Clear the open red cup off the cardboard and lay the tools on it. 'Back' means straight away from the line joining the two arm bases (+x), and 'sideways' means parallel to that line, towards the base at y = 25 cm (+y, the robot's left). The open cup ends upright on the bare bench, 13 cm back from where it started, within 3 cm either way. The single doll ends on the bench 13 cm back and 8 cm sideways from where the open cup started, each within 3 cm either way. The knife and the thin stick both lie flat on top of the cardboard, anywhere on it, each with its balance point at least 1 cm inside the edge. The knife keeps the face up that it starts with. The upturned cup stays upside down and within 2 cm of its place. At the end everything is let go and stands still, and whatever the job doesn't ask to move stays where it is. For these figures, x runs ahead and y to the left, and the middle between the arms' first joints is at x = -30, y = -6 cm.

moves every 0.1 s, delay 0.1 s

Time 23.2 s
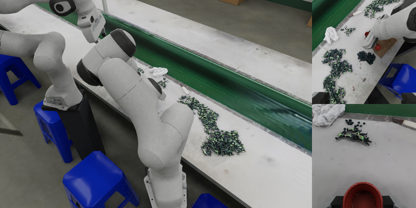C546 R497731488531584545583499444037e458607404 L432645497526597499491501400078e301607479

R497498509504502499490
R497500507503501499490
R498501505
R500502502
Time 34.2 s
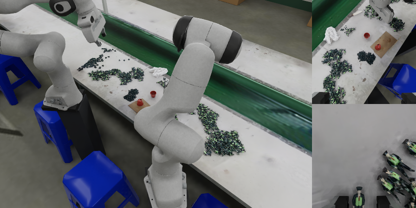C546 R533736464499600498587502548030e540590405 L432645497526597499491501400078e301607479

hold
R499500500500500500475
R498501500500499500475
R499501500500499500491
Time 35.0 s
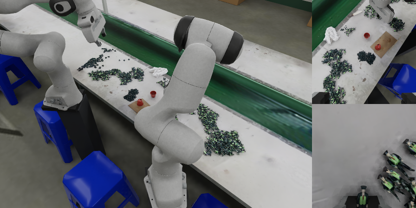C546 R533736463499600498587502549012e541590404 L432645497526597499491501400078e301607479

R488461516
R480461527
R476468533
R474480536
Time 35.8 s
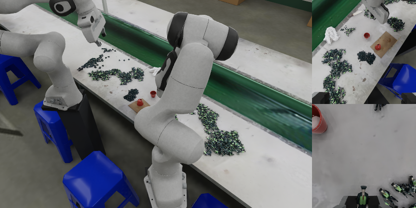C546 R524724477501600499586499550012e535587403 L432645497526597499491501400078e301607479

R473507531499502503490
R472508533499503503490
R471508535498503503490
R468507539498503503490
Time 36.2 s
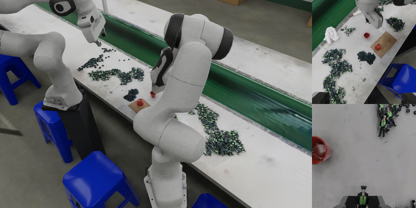C546 R517724486502600500586499551012e533590408 L432645497526597499491501400078e301607479

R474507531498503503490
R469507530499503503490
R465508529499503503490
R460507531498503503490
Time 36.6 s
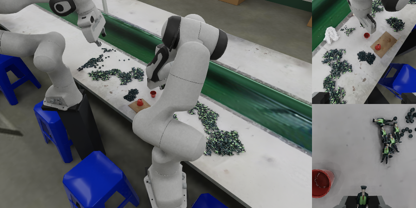C546 R510724495502600500586499550012e531594413 L432645497526597499491501400078e301607479

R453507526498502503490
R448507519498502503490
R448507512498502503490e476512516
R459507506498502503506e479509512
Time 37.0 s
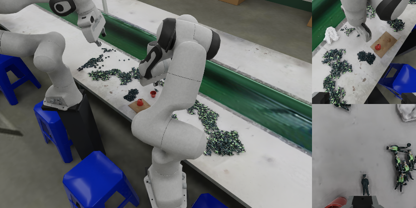C546 R498724501501600500586499550000e527597417 L432645497526597499491501400078e301607479

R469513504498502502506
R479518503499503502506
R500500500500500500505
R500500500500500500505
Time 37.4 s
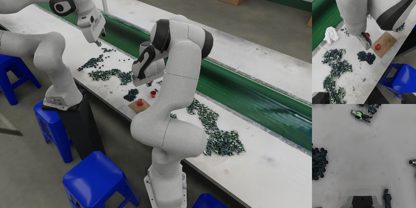C546 R489726501501600499586499551000e523599420 L432645497526597499491501400078e301607479

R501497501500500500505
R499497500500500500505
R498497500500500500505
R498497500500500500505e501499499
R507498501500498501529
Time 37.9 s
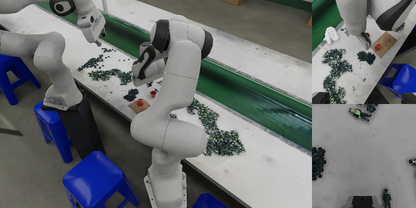C546 R490726502501600499586499550000e523599420 L432645497526597499491501400078e301607479

R517498503501496501529e505498497
R523501503501495501516e508500498
R523504503501494501500
R519505503501495502500
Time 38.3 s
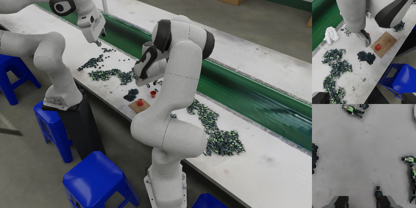C546 R494726502502600499585499552030e524599420 L432645497526597499491501400078e301607479

R514506503501496502500
R509507502501496502500
R504510502501496502500
R500513502501496502500
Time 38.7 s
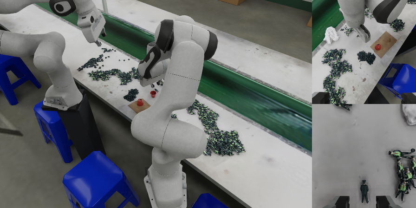C546 R500726503502600499584499554029e526599419 L432645497526597499491501400078e301607479

R498515501501495502500
R498517502501495503500
R499516502501495502500
R499513503501496502500
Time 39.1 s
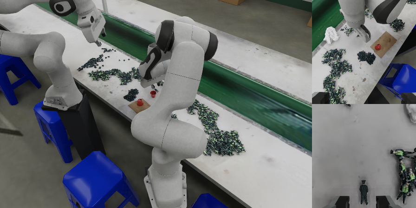C546 R500728502501600499583500556029e527600420 L432645497526597499491501400078e301607479

R499510504501497501500
R499508505501497501500
R499507505501497501500
R499507505501498501500
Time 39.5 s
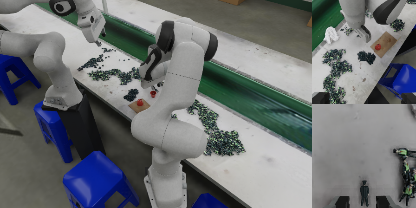C546 R500730502501600499582500557029e527601420 L432645497526597499491501400078e301607479

R499507504
R499506503
R499503502
hold
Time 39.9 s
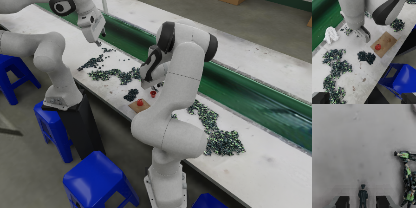C546 R500731503500600500581501558029e527602421 L432645497526597499491501400078e301607479

hold
R499498500
R499498499
R499498498
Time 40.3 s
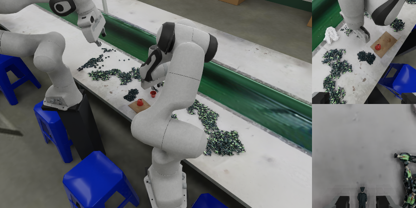C546 R500732503499600500581501558029e527603421 L432645497526597499491501400078e301607479

R500498498
R501498498
R501498498
R501498498
R501498499
R501498498
R501498499
R500498499
R500498499
R500498498
R500499498
R500499498
R500500498
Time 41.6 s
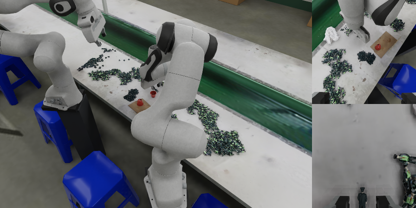C546 R500731504500600500581500559029e527603421 L432645497526597499491501400078e301607479

R500500498
R500503499500499500500
R501505501
R501505502
R500508502
R500510503
R499513503
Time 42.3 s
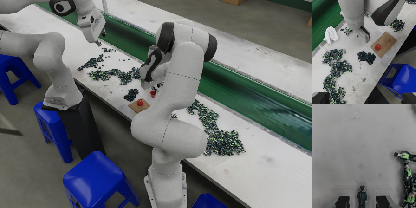C546 R500732503500600500581500559029e527603422 L432645497526597499491501400078e301607479

R499515503
R498516504
R497516504
R497516505
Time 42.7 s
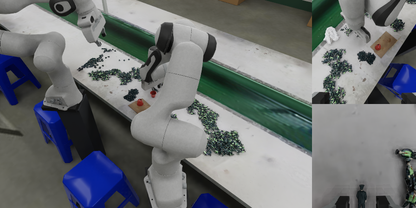C546 R501733502501600499581499559029e526603422 L432645497526597499491501400078e301607479

R497515506
R497514506
R497514507
R497514507
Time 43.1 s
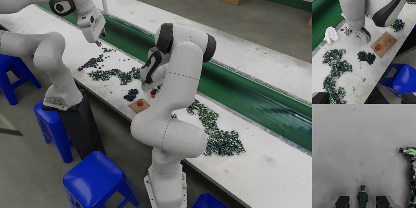C546 R501735502501600499580500559029e526604422 L432645497526597499491501400078e301607479

R497514507
R497515508
R497515508
R497515508
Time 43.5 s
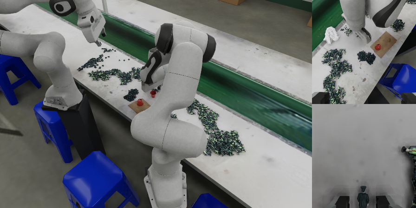C546 R501736502501600499580500560029e526604423 L432645497526597499491501400078e301607479

R497515509
R497515509
R497515509
R500500500500500500500
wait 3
R500500500500500500479
R500500500500500500479
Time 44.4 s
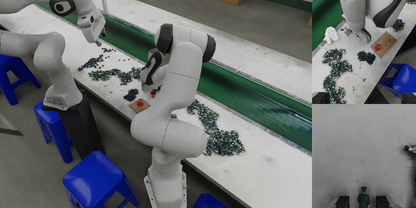C546 R501736502501600499580500560022e526604423 L432645497526597499491501400078e301607479

R500500500500501500493
hold
hold
hold
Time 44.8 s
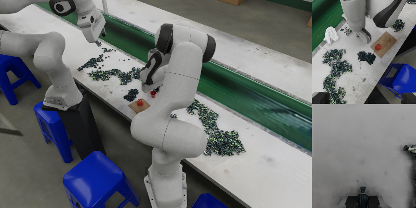C546 R501736501502600499580499560012e526604423 L432645497526597499491501400078e301607479

R495491500500500501506
R489482500
R479481499
R471483498
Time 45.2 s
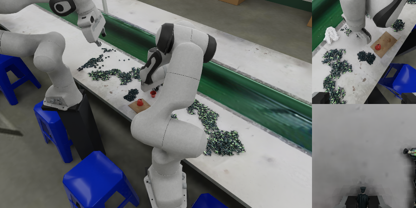C546 R499734502501600499580500560012e527604422 L432645497526597499491501400078e301607479

R476489497
R475496497
R477500498
R478502498
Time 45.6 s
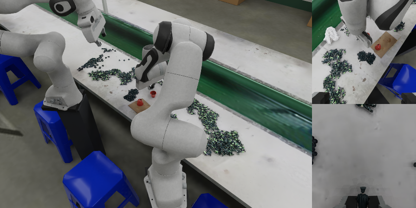C546 R492731501501600499580500560012e524602422 L432645497526597499491501400078e301607479

R482502499
R485505500
R489507501
R491510501
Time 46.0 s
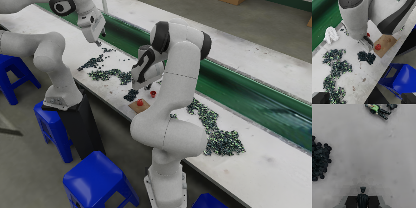C546 R487731501501600499580500560012e522602422 L432645497526597499491501400078e301607479

R491512502
R491514502
R490516503
R492515504
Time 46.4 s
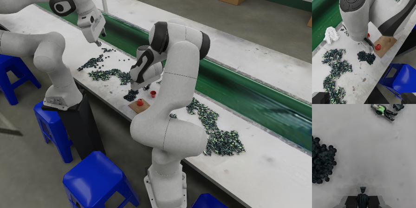C546 R485731500501600499580500560012e521602422 L432645497526597499491501400078e301607479

R494513505
R495511507
R497510507
R497510508
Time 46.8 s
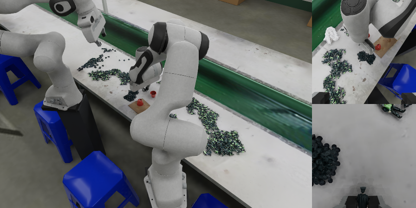C546 R484732499501600498580500560012e520603423 L432645497526597499491501400078e301607479

R497510508
R496509508
R496507506
R497504504
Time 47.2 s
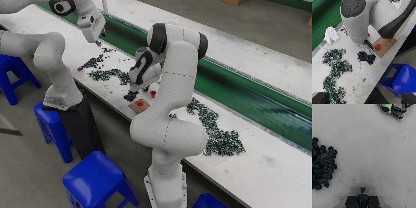C546 R483734500501600499580500560012e520604424 L432645497526597499491501400078e301607479

R499501502
hold
R501497500
R501497499
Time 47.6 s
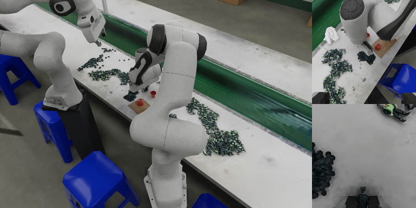C546 R483735501501600499580500560012e519605425 L432645497526597499491501400078e301607479

R501498498
R501498498
R501498498
R501498498
R501498498
R501498498
R501498498
R501498498
R501498498
R501498498
R501498498
R500498498
R500498498
R500499498
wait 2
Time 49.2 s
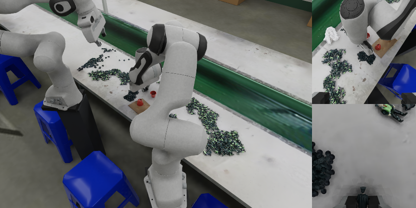C546 R483735501501600499580499560012e519605425 L432645497526597499491501400078e301607479

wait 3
R499502500
R499504500500499502500
R499504500500499502518
R499504501500499502518
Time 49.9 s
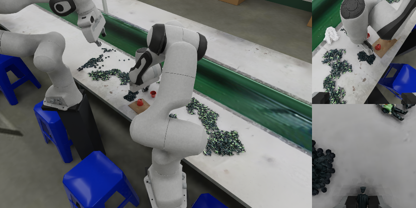C546 R483735501501600499580500560014e519605424 L432645497526597499491501400078e301607479

R498504501500499501512
R498503501
R497503501
R497503501
R497493502
R498482502
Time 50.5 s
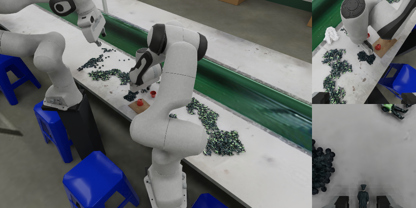C546 R483735501501600499580500560030e520604424 L432645497526597499491501400078e301607479

R503469502500501501500
R510458501500502500500
R525461499499503499500
R537468496499504498500
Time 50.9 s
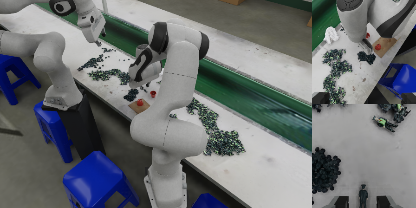C546 R483728502498600500581501559030e521602422 L432645497526597499491501400078e301607479

R546481495499504498500
R550491495499504499500
R550497495498504499500
R548499497498504500500
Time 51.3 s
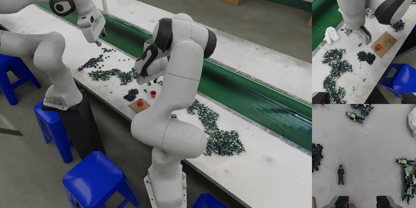C546 R496722503499600500584500555030e525597417 L432645497526597499491501400078e301607479

R547499499499504499507
R547498500499504499507
R547497500499504499506
R547497501500503499500
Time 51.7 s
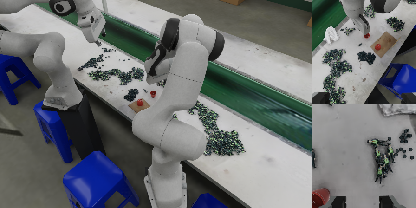C546 R511723502499600500586501551036e531597416 L432645497526597499491501400078e301607479

R548496502500503499500
R549496503500504499500
R549496505500504499500
R549496506500504499500
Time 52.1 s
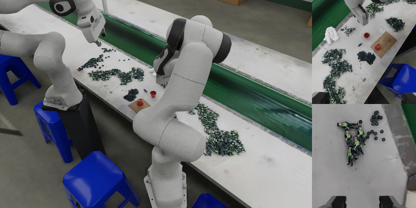C546 R525723502499600500588501547036e536597413 L432645497526597499491501400078e301607479

R548499506500504499500
R544501506499504499500e508506501
R533503506e505506503
R522511506
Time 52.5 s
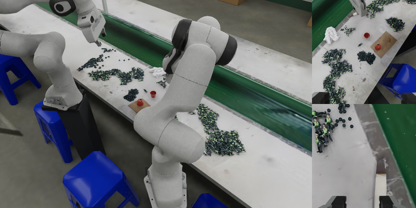C546 R539722502500600501590500543036e540597412 L432645497526597499491501400078e301607479

R514517506499502500500
R510521507
R509523508
R508520509
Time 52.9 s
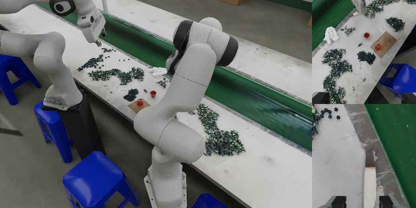C546 R544725501500600500591500542036e541598412 L432645497526597499491501400078e301607479

R506518510500501500500
R505516510
R504515510500501499500
R503516510500502499500
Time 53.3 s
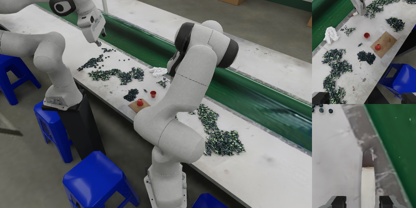C546 R545729501498600499591502540036e543601414 L432645497526597499491501400078e301607479

R503516509
R502514509
R502511509
R502508509
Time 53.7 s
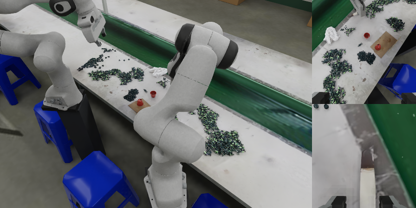C546 R545731501498600499592502540036e543602415 L432645497526597499491501400078e301607479

R502506510
R502506509
R502506508
R501505505
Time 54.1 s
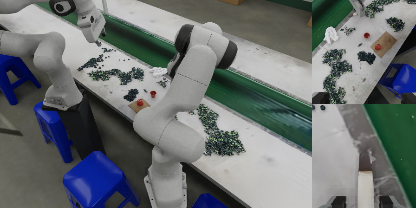C546 R545732503499600500592501540036e543603416 L432645497526597499491501400078e301607479

R501503503
hold
R502499499
R501498498
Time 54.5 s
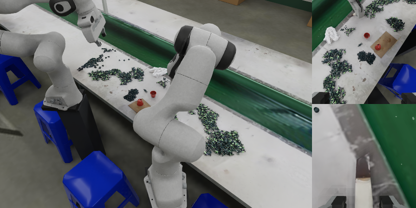C546 R545733504499600500592501539036e542605417 L432645497526597499491501400078e301607479

R501498498
R500498498
R500498498
R500498498
R500498498
R500498498
R500498498
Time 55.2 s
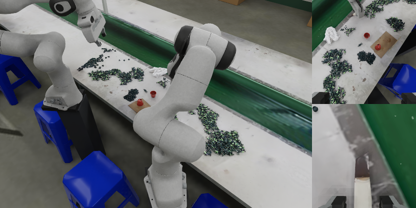C546 R545733504499600499592501539036e543605417 L432645497526597499491501400078e301607479

R500498499
R500498499
R500498499
R500498499
R500498499
R500498499
R500498499
hold
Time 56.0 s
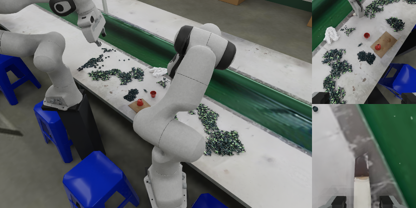C546 R546733504500600499592501539036e542605417 L432645497526597499491501400078e301607479

hold
R499500498
R499501498
R501503498
R503505498500499500500
R504506499
